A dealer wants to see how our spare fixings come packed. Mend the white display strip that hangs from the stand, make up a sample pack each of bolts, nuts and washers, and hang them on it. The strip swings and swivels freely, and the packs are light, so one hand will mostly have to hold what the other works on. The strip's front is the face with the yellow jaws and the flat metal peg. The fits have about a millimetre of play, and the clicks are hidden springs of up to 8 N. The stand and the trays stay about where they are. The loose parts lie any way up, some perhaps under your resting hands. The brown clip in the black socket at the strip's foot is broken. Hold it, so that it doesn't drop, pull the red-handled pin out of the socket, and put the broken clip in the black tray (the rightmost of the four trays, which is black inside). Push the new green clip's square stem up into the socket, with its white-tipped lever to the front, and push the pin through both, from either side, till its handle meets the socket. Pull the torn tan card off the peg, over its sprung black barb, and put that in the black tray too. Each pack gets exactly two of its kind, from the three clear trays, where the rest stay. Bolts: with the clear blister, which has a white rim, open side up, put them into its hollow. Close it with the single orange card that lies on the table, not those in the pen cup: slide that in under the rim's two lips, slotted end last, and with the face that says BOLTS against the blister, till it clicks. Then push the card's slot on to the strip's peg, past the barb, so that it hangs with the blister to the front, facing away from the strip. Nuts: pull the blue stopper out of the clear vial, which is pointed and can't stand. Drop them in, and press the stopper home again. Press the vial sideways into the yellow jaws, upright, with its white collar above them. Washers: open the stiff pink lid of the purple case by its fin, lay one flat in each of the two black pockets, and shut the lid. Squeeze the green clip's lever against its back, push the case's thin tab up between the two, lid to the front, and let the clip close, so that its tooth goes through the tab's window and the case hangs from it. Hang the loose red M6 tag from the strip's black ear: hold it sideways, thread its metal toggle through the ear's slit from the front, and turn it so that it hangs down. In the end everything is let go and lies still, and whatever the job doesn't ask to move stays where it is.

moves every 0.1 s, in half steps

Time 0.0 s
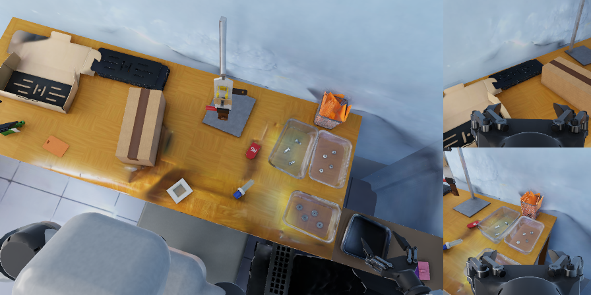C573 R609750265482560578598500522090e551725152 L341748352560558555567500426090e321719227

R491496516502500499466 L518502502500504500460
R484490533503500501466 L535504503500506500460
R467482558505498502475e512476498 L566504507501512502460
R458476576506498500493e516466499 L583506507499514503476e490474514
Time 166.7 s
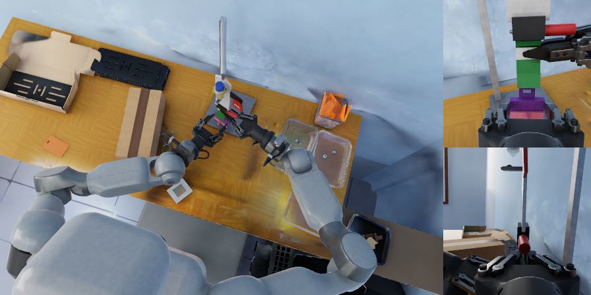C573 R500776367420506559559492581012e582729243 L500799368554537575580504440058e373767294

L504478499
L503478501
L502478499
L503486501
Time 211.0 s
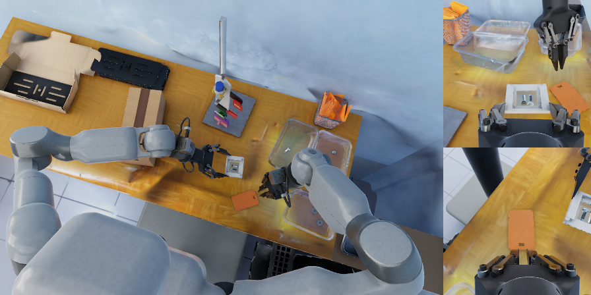C573 R534806300467594488467500595015e583671246 L509800323577564491488500401074e366741318

hold
hold
R500506500500500500540
R496514499500500500540
R490524497500500500540
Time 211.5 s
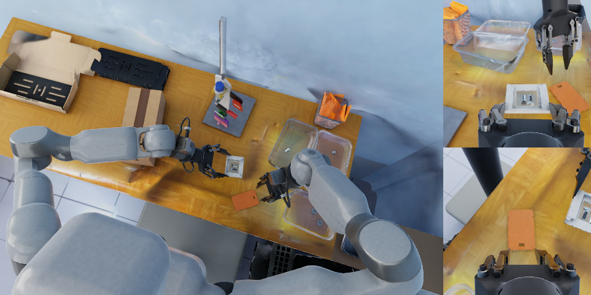C573 R534808300467594489467500595050e583672247 L509800323577564491488500401074e366741318

R488532496500498500534
R487536494500498500522
R487536494499500498511
R489530493
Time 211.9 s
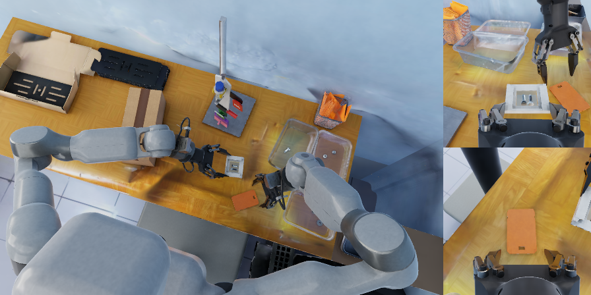C573 R532815299467594489467500594077e582675251 L509800323577564491488500401074e366741318

R490524495
R492518496
R496514499
R498508501
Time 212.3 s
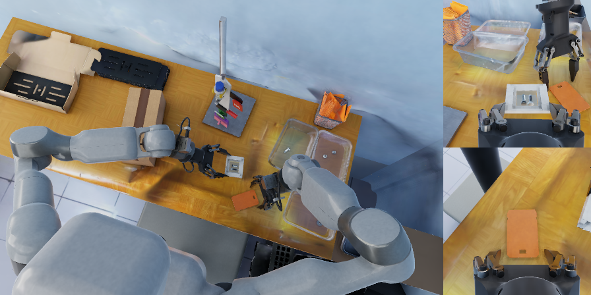C573 R530818298467594488467500594077e582676253 L509800323577564491488500401074e366741318

R500504500
hold
hold
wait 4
R500500500500500500460
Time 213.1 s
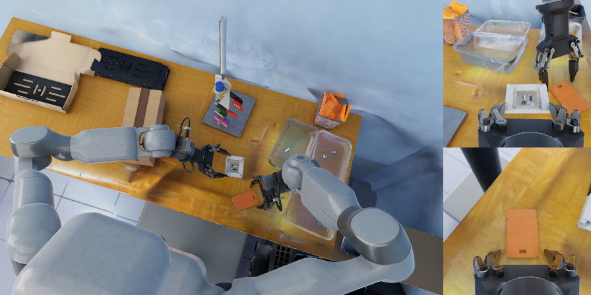C573 R530818298467594488467500594072e582676253 L509800323577564491488500401074e366741318

R500500500500500500460
R500500500500500500460
R500502500500500500460
R500502500500500500460
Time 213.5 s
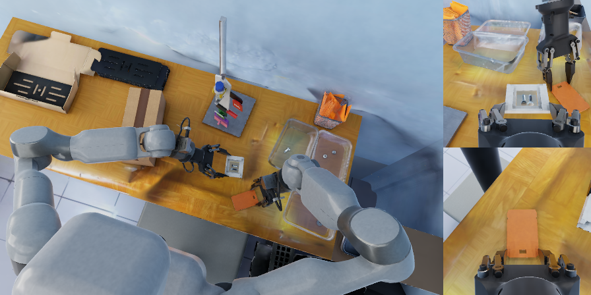C573 R530818298467594488467500594055e582676253 L509800323577564491488500401074e366741318

R500502500500500500460
R500484500
R500466500
R501436504500504500490
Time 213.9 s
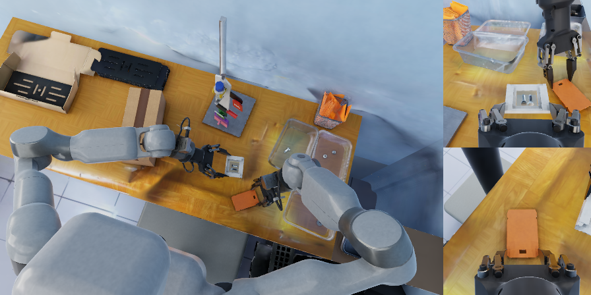C573 R530814298468594488467501594055e582674251 L509800323577564491488500401074e366741318

R503418508500506500490
R512396521503522497490
R521384531502536495490e516472406
R540406556505542496490e514488430
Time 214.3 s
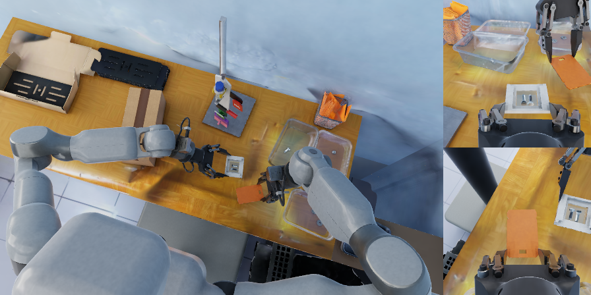C573 R534796302469595493485502599055e584668240 L509800323577564491488500401074e366741318

R556434582506544498490
R563478580503534497490
R557508573503524497490
R523528547499516498490
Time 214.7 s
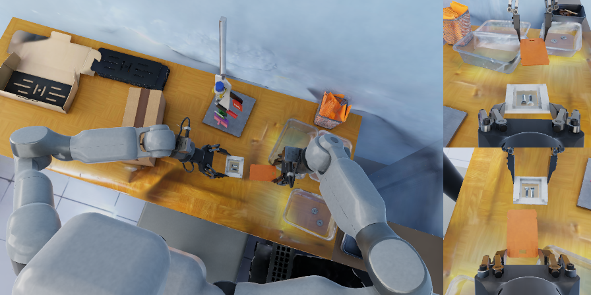C573 R545792316470596502507500600055e584668239 L509800323577564491488500401074e366741318

R496532531499510498490
R477524514
R476518504e501514516
R481510500e503512508
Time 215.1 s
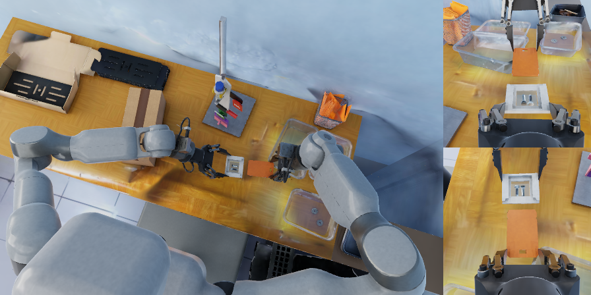C573 R542797319472596503510500599055e583670245 L509800323577564491488500401074e366741318

R487506500
R494502500
R496498501
R496498501
R496498499
R497498499
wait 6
R494500502
R490500501
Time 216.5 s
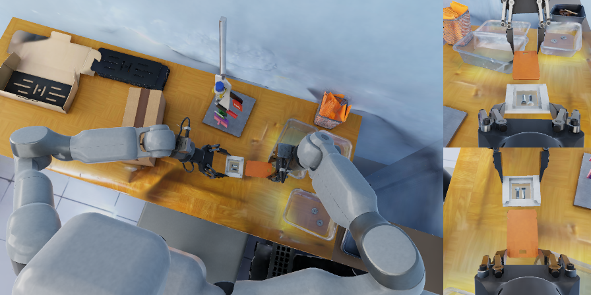C573 R541797319471596503510500599055e583670245 L509800323577564491488500401074e366741318

R486502503499498503490
R486502503
R491504503
R490504501
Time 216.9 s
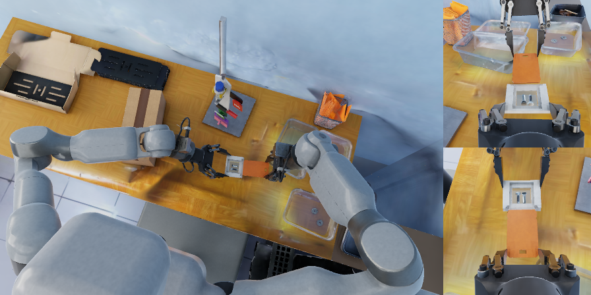C573 R539798320470595502509501600055e583670246 L509800323577564491488500401074e366741318

R492504501
R490502501
R490502501
R488502502
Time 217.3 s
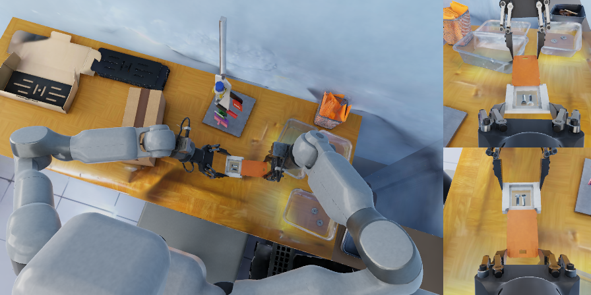C573 R537798320470595502509501600055e582670247 L509800323577564491488500401074e366741318

R487502500
R487502500501500502490
R479504501502500506490
R472506503501500510490
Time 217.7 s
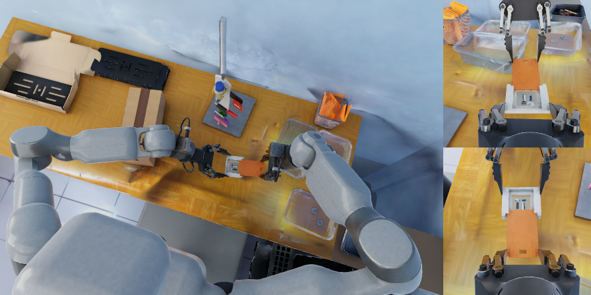C573 R535798320469595503509500600055e582671248 L509800323577564491488500401074e366741318

R467504503500500506490
R472502503
R469500502
R469500502
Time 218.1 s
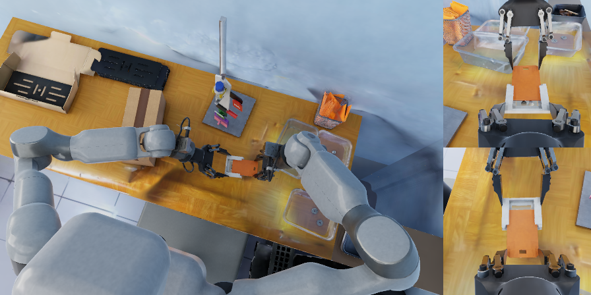C573 R529799321466594503510500600055e582671250 L509800323577564491488500401074e366741318

R475500502
R480500503
R477500501
R475498500
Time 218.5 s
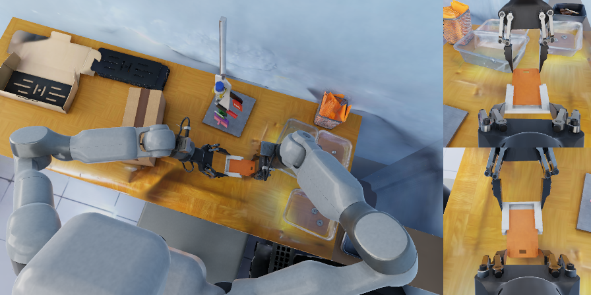C573 R526799321467594503510500600055e581671251 L509801324576564491489500401074e366741318

R481498500
R492498501
hold
hold
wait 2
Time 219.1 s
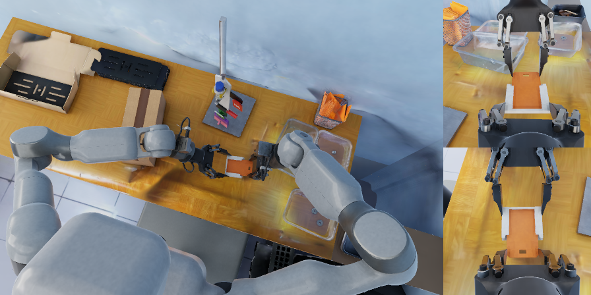C573 R525799321466594503509500600055e581671252 L510800323577564491488500401074e366741318

L498502501500500500516
L496500501500500500516
L484488503500500500514
L472480503500500500505e473466507
